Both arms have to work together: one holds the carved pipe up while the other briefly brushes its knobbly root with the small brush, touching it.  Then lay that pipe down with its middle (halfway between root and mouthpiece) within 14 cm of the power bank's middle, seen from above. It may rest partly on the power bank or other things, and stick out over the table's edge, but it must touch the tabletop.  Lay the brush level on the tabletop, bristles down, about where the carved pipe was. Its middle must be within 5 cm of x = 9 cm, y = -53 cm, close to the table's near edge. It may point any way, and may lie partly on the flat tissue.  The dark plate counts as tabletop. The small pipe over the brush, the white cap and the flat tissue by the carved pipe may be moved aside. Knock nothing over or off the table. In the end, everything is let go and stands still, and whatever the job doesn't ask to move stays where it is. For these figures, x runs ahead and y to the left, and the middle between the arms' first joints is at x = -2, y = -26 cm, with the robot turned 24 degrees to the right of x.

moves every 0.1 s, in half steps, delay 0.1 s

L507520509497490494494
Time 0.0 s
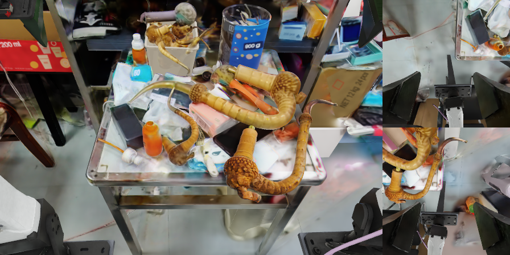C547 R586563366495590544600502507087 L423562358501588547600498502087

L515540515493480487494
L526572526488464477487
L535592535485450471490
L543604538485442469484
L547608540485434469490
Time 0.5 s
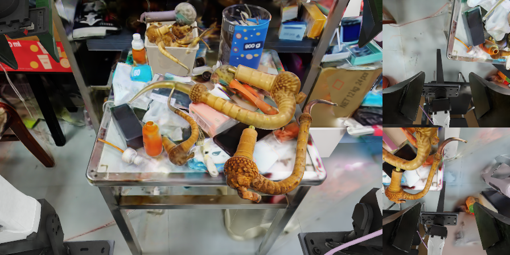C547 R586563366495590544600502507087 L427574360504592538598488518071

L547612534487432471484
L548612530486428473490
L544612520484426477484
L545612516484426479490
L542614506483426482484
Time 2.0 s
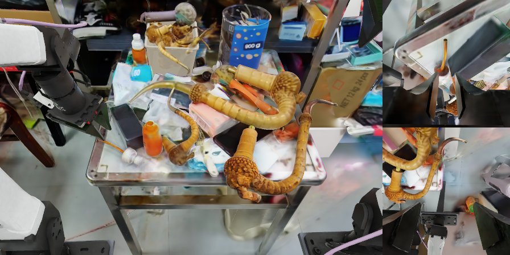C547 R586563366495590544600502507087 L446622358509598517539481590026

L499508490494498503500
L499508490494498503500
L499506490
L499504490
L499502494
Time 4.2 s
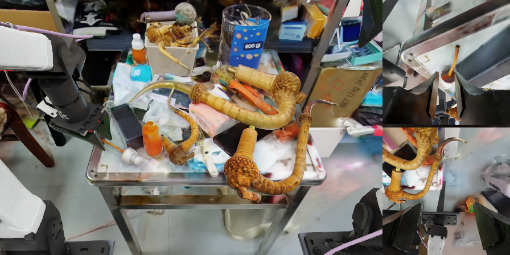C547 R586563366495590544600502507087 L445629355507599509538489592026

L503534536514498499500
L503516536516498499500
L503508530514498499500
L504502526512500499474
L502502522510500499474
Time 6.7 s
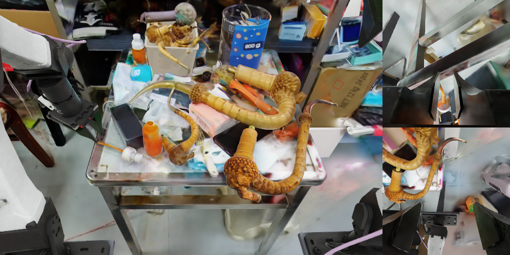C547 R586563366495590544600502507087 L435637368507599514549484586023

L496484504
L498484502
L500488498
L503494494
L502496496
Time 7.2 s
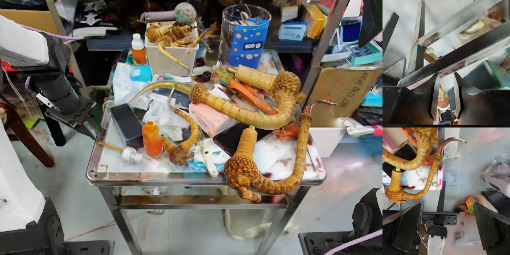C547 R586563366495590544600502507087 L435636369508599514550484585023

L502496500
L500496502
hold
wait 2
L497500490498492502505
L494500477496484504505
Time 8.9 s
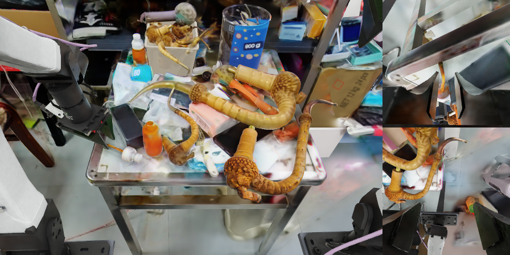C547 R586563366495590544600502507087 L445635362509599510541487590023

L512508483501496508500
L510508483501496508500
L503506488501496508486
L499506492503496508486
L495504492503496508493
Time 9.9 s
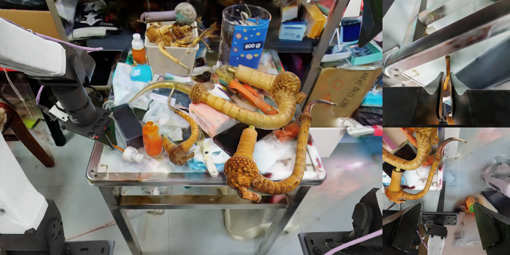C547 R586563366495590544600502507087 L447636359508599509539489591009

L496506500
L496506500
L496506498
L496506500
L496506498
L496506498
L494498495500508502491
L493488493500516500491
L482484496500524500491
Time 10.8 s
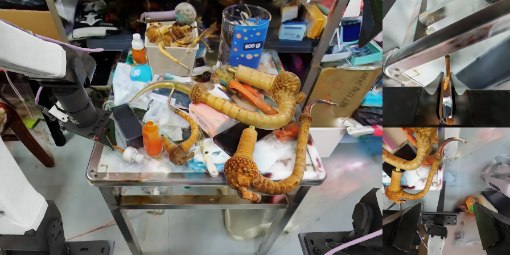C547 R586563366495590544600502507087 L447636359506599510539488591009

L474482502500530500491
L466482519500526500491
L463480533498520498491
L466482539498514496491
L480490524495512493491
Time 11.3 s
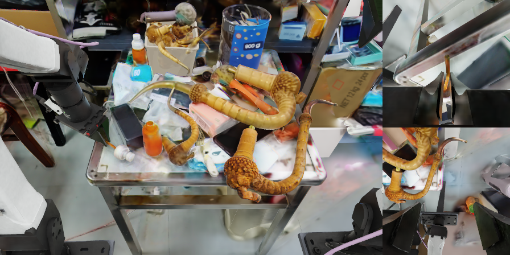C547 R586563366495590544600502507087 L442634362505599512550487586009

L486494517495508493491
L489496515495506493491
L486496517495504492491
L486496517495504492491
L488496517495504492491
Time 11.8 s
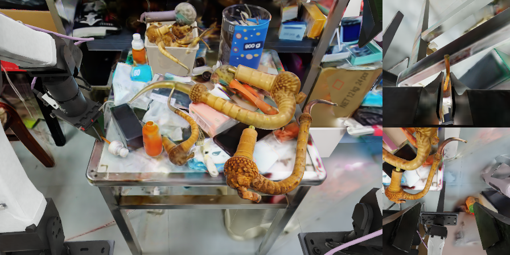C547 R586563366495590544600502507087 L438635366504599512552487585009

L495494514495504492491
L495498512495504492491
L495502510495504492491
L497502508495504492491
L497502508495502492491
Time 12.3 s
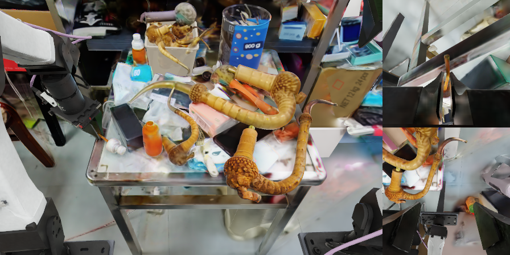C547 R586563366495590544600502507087 L437635368504599512552488584009

L497500508497502492517
L497500508497502492517
L499500508497502492515
L501498508499504492500
L503496506499502492500
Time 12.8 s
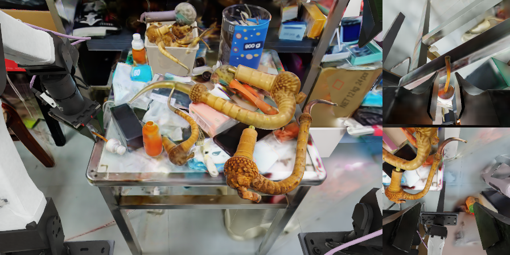C547 R586563366495590544600502507087 L436636368505599510552489584025

L506494503499502494500
L508494499499502494500
L508498495497502494500
L507500495
L502500496
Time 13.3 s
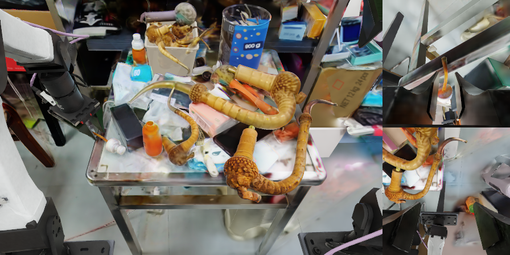C547 R586563366495590544600502507087 L436635369507599510553488584025

hold
hold
hold
hold
R484514505498504500500 L498488500
R467528509498508500500 L498476500
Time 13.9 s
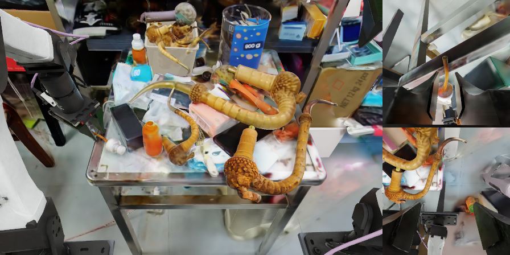C547 R586563366495590544600502507087 L436635368508599509553488584025

R441550513498514498495 L505440492506510505500
R420560517502520496495 L509408487511522507500
R412562514512528497494 L522378478517536512500
R414558515518534498500 L532360475525548514500
R417558511524538498500 L551376464525556516500
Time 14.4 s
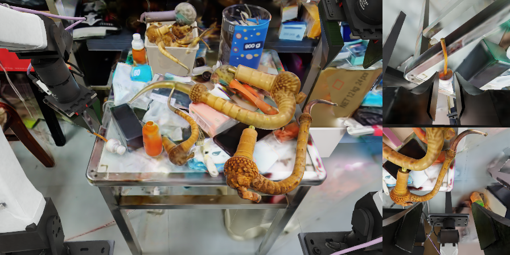C547 R571577366498593537600500505080 L438624367508599513561485578025

R417556511528540500500 L559402451522560520500
R417558503532540503494 L567430444522562522500
R420558499536540507494 L571444446524562524500
R422556491539538511494 L573452446528562525500
R425554489543538514500 L571460446528560527500
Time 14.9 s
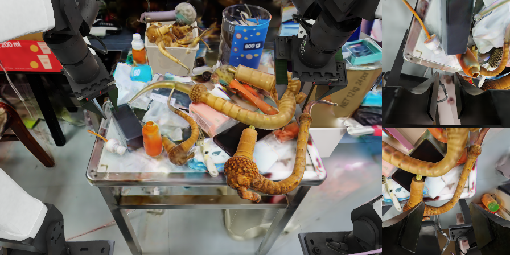C547 R553595361506590544600497492074 L454605360509596526588480544025

R429552484544536520495 L569466446528560527505
R431550480546536524500 L567468450528558527505
R440546475546534528495 L564466453530556525500
R442542473547532532500 L566462458534556523500
R454532478543530536500 L561458467534550521500
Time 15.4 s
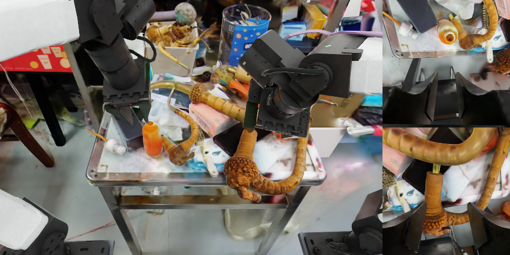C547 R539611350506581559598506481067 L473599348512594533599488499029

R463522483541528536500 L558454477537546517500
R476504498533524531500 L545456492533532511500
R482494504528520527500 L536462501530522507500
R491486511522516520500 L517472512524510504500
R495484512517512514500 L507476515520502502500
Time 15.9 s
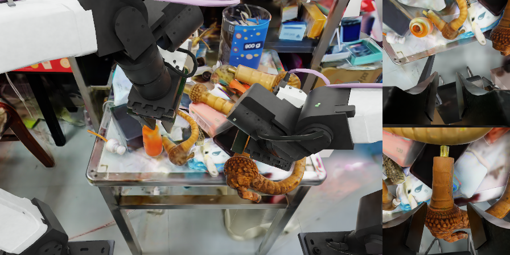C547 R533618345501571570594523475066 L485595341515591539595497469029

R501486510513508507500 L500482518516498501500
R503486510510506505500 L501482516516498501500
R503488508510504503500 L503482516514498499500
R505490507508504503500 L503484514514498499500
R506492505508504501500 L503484512512500499500
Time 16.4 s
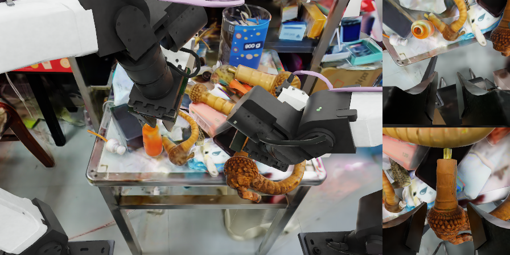C547 R532617346500569573592528473066 L485594341514590542595500468029

R504494502 L505486510510500497500
L505488508508500497500
L505490508507500495500
L507490507505500494500
L506492505503500494500
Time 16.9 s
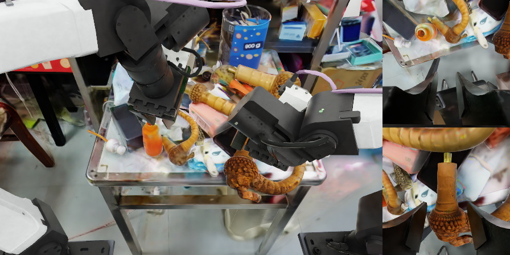C547 R533616346501566575592529472066 L484593342513588545595502468029

L504496502
hold
hold
hold
hold
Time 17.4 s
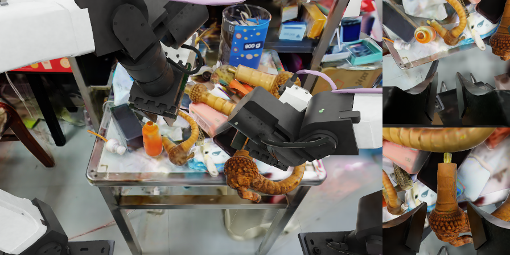C547 R533616346501566575592529472066 L485592343515587546595501468029

hold
R499510506 L501506494504504504500
R497518512 L499510490509508511500
R494534524498498500500 L495520484520516522500
R489548533 L488532477527520533500
R489554537496496498500 L480544476533522539500
R483550537496492500500 L475544484537520541500
R479534530498492504500 L475540490541518542500
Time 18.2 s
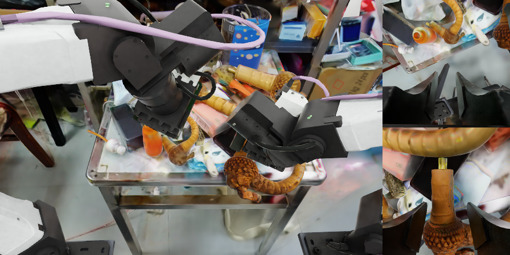C547 R534623350504566575591528470066 L487595338513583555588516456029

R480524524498492504500 L475536492543518542500
R481516514498492504488 L475532492544518542500
R485514509496492502488 L472530494544518542500
R490514503494492499460 L472528494546518542500
R494514501494494499460 L472528494546518542500
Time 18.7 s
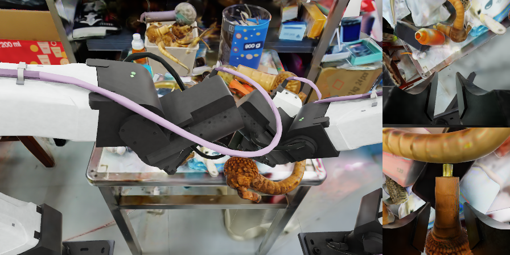C547 R532625354502565576591530472048 L486602332507570571573545448029

R494514501494494499460 L473530492546518542500
R494514501494494499460 L473530492546518544500
R494514499494494499460 L473534492548518546500
R494514499496496500460 L473532492548518548500
R495508493 L471530491550518547500
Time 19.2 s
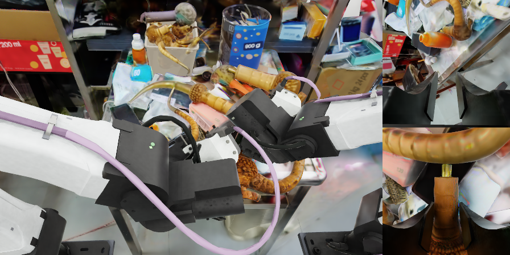C547 R532625354501566575592530473040 L485607328508553584552570451029

R497504486 L473526490550520545500
R502502472 L475526492549520540500
R506498458 L480524494547518538500
R510490451 L488522499543516534500
R516482451 L494520499541516532500
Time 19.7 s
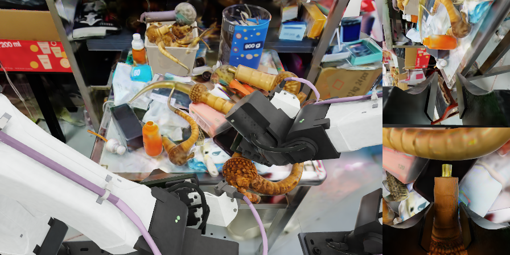C547 R531625352500566575592529475040 L485614323511535593527589463029

R517460469498506502490 L502520504538514527500
R513438487500508502490 L509520507534514525500
R506402501502506502490 L517520512530512523500
R495364510506504505490 L525520512528512525500
R481352528507500507490 L535522517524510522500
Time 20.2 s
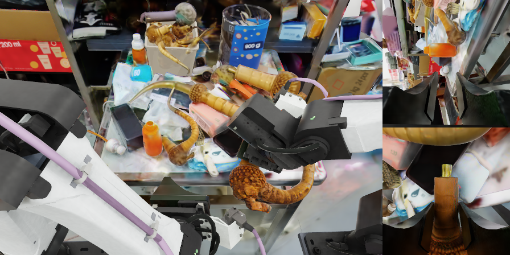C547 R533620346501569572593525474040 L490619323516524596517595474029

R481362536506494503490 L538526519522508522500
R471394556505486494490 L540526524520504520500
R462416571503478488490 L542528524518502520500
R443432583501470486490 L538526525516500520500
R430430590503466488490 L534524525517500518500
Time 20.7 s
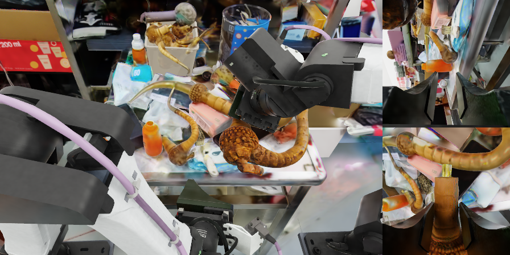C547 R526601356497569572594527479040 L502624325521519596510597478029

R422420594508464495490 L526520524515498515500
R418412593510464499490 L522518524513498513500
R438416569512472503490 L510512521511498511500
R456420544512480503490 L504512518509498509500
R478434520512488505490 L495510512507498509500
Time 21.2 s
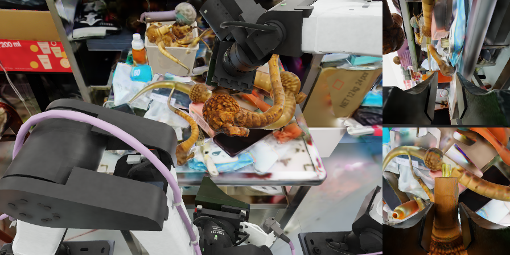C547 R514595372489572569598520494040 L509626328522516596506598483029

R487446513510492505490 L487514509505496510500
R493458509508496503490 L479518506505496512500
R495458510508498505490 L477520506505496512500
R495458512510500505490 L477520508505496512500
R495458512510500505490 L477522508503496512500
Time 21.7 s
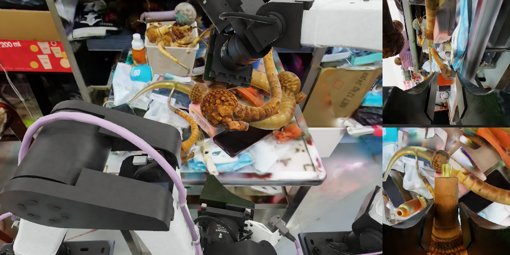C547 R513593372486571569598520499040 L511626329523514596507598484029

R495460512510500505490 L475518506503494512500
R497470510508500503490 L478510504503496510500
R502482504 L482506502503496508500
R504490502 L486506503501498506500
R504492502 L492504501
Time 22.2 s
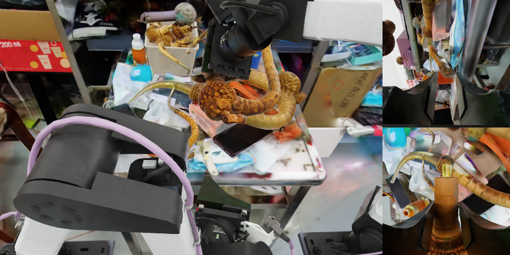C547 R511589374484569571598522501040 L509628330521514597503599485029

R504492502 L496500500
R504492502 L498500500
R504492502
R504494500
R502494500
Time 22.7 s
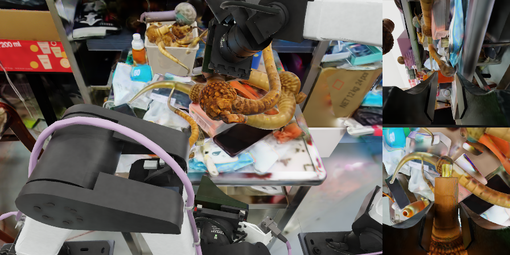C547 R512588374485569571598521500040 L508628330520514597502599485029

R502494500
R500494500
R500494498
R500494500
R500496500
hold
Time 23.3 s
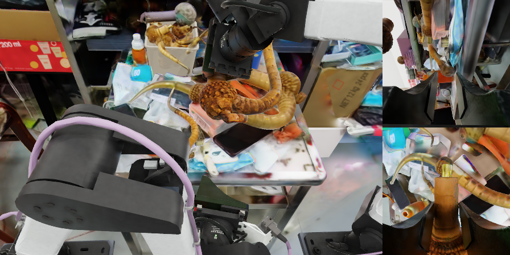C547 R512588374485568571598521500040 L508628330520514597502599485029

hold
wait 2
L505500510
L510502523
L515506537
L522512542
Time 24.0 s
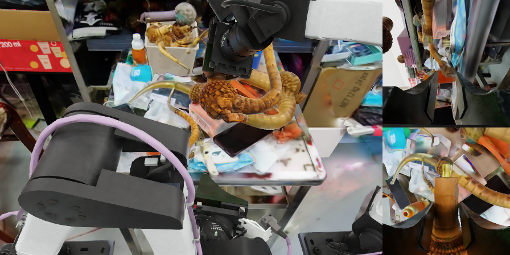C547 R512588374485568571598522500040 L507628332518513597502599486029

L527514536498506500500
L532508529498510498500
L533504517498512496500
L531502509496512496500
L528502502496510496500
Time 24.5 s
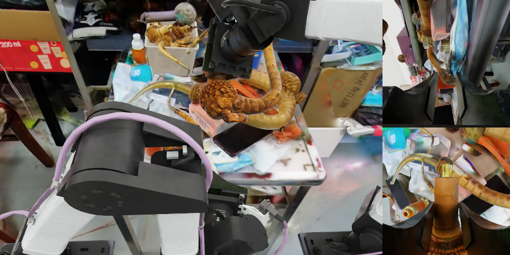C547 R512588374485568571598522500040 L508629338516513598501599487029

L526504500496510496500
L524504500496508496470
L524504502496508496470
L522502502498508496485
L518502502498506496500
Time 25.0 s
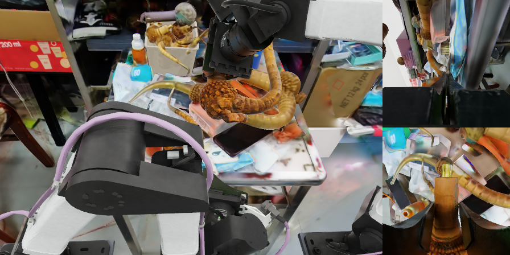C547 R512588374485568571598522500040 L509629339518514597500599486000

L512500501
L506498501
L505496492
L503494486
L507488464
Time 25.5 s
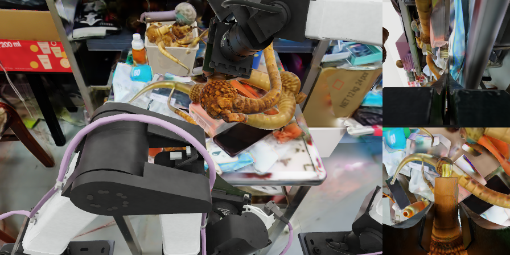C547 R512588374485568571598522500040 L511630339521514597502599485000

L509482445
L511466425
L505446418504494500500
L495416439506494501500
L479396462508498505500
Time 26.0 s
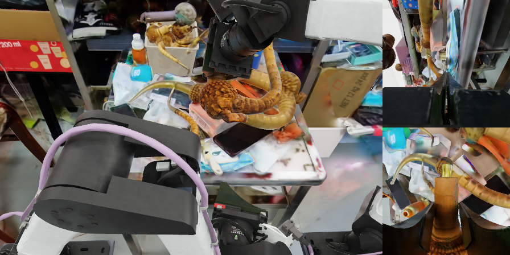C547 R512588374485568571598522500040 L519627327525517595503598482000

L469376491509506509500
L475360508511514507500
L475398508511512509500
L488442503507510509500
L492478501503504508500
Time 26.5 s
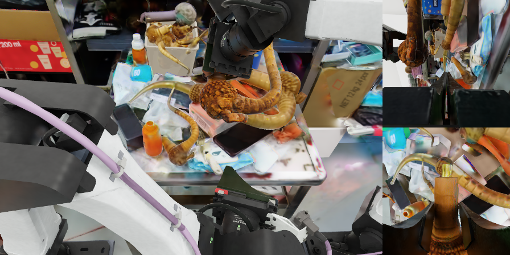C547 R512588374485568571598522500040 L518607325531514594504599484000

L488494501503502508500
L484496501
L484496501
L486494501
L492490499
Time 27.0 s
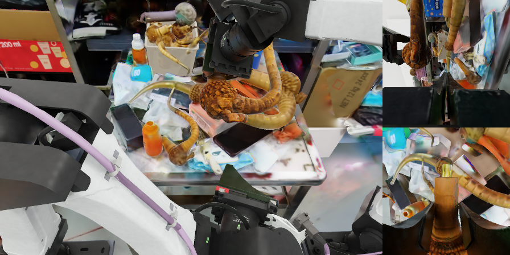C547 R512588374485568571598522500040 L518607325532514594498599485000

L496490500
L496496500
hold
hold
hold
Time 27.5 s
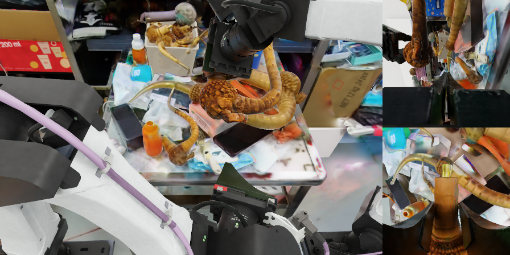C547 R512588374485568571598522500040 L517605325532514594500599485000

hold
L496518502500494500514
L493536505500492498509
L491564511500486498521
L487592515502480502512
L486590517502480500509
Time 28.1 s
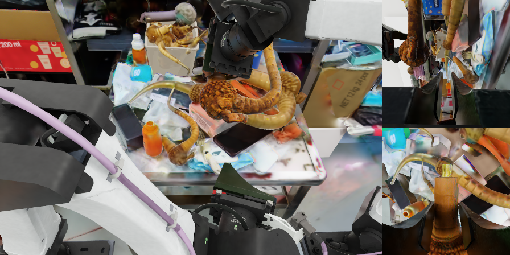C547 R512588374485568571598522500040 L517610326530514594500599485018

L488584519502482496506
L494572520503484490506
L498556518503486488500
L502544526503490490500
L503532530501492488500
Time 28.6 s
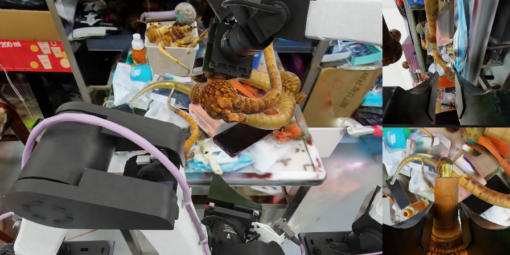C547 R512588374485568571598522500040 L513625329523515596498599485027

L504526528503494492500
L502524528
L502522526
L502522528
L504524526
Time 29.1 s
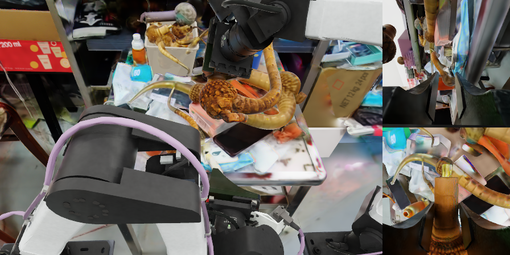C547 R512588374485568572598522500040 L514626334519512597506599487027

L506524521497504506500
L504526518497506506500
L504526518497506506500
L504528520497506506500
L505528516497506508500
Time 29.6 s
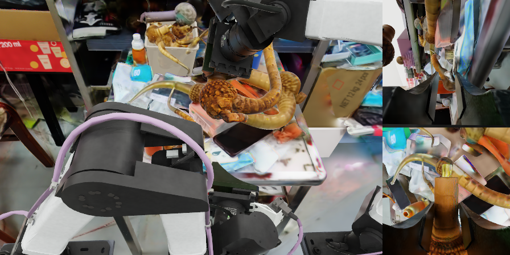C547 R512588374485568572598522500040 L514626338518511598507599487027

L505526508497506508500
L504526504497506508500
L504528502497504506500
L504528502497504506500
L502528502497504506500
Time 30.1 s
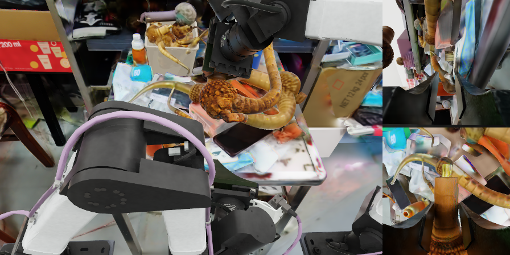C547 R512588374485568572598522500040 L514627340519511598506599487027

L502522502497504506500
L504512502
L504504502
hold
hold
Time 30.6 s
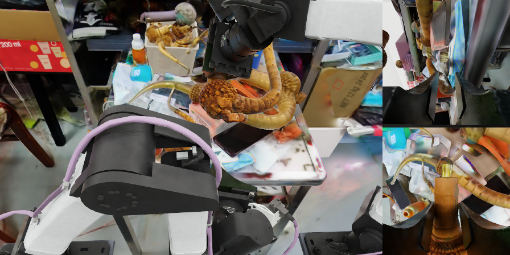C547 R512588374485568572598522500040 L514630340520513597503599486027

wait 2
L506498503
L510496505
L515496507500500498495
L519494508500500498495
L518494504
L514496501
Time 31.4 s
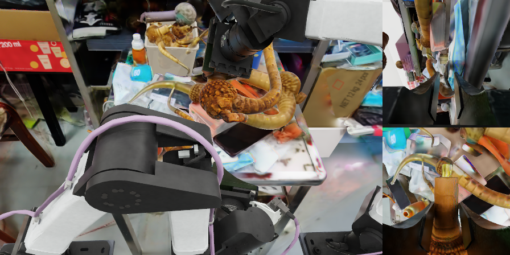C547 R512588374485568572598522500040 L515630341520513597503599486023

L510498501
L510498501
L510496501
L508496501
L506496501
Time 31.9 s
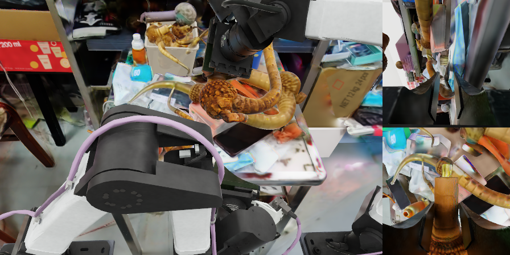C547 R512588374485568572598522500040 L516630341520513597503599486023

hold
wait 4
L502500500500500502495
L504500500500500502495
L504500500500500502479
L500502502500500502481
